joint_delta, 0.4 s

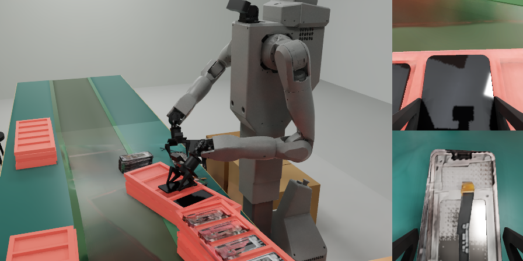R joints 7 -65 35 103 -11 -9 44, 349 -273 45, 6 58 -81, 99 -14 -2, 89. L joints -14 3 -14 -107 21 33 -42, 510 183 115, 74 30 -60, 35 -94 -4, 77. Camera 951 1707 943, -31 -89 -34, -94 33 0

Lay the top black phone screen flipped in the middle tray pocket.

R496500501499500501501499 L500501498503496496499490
